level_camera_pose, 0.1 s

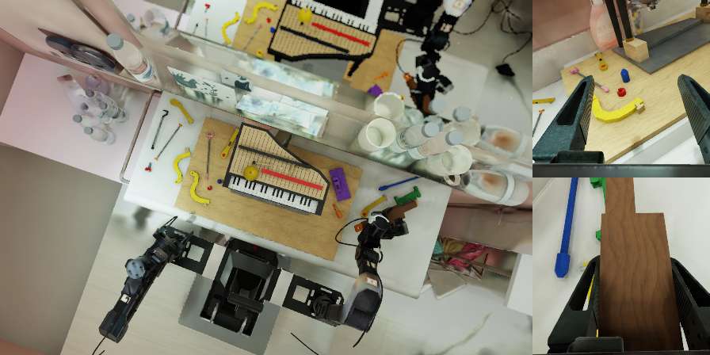R 468 1230 -71, 71 58 41, 35 22 -91, 49. L -276 1107 -99, 71 -4 70, 69 25 -68, 66. Camera 1296, 0 100 6, 100 0 0
R617808232571558541535522409049 L431777225571496570569525432066

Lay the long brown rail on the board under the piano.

R610802235565557550539532413037 L434773226575496566564531429065
